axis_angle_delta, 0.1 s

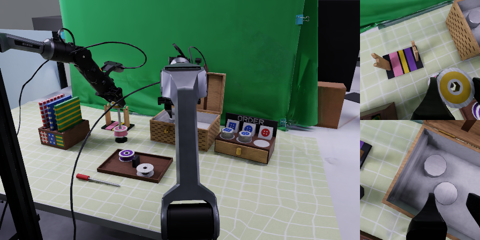R 530 -86 105, 43 17 -89, 37 -93 0, 49. L 453 117 153, 53 -21 -82, -37 -93 0, 50. Camera -370 -413 490, 87 31 -39, 34 -94 0

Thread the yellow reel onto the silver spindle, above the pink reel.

right position: 0.0 0.0 0.0; rotation: 0.40 -0.92 0.02 0.1; gripper: 4.8
left position: 0.1 0.0 -1.1; rotation: -0.20 -0.98 0.06 0.4; gripper: 0.8
